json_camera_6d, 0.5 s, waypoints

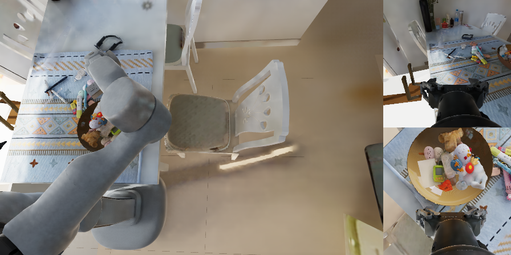R -313 -98 865, -5 35 94, -69 -69 22, 102. L -864 45 789, 26 -61 75, 96 27 -11, 102. Camera 860, -5 -25 -97
{"right": {"position": [-0.313, -0.098, 0.865], "rotation": [-0.719, 0.638, -0.275, -0.693, -0.688, 0.216], "gripper": 0.102}, "left": {"position": [-0.864, 0.045, 0.789], "rotation": [0.132, -0.750, -0.648, 0.958, 0.265, -0.111], "gripper": 0.102}}

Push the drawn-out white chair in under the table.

{"right": {"position": [-0.175, -0.138, 0.775], "rotation": [-0.941, 0.244, -0.233, -0.270, -0.959, 0.085], "gripper": 0.102}, "left": {"position": [-0.864, 0.045, 0.789], "rotation": [0.132, -0.750, -0.648, 0.958, 0.265, -0.111], "gripper": 0.102}}
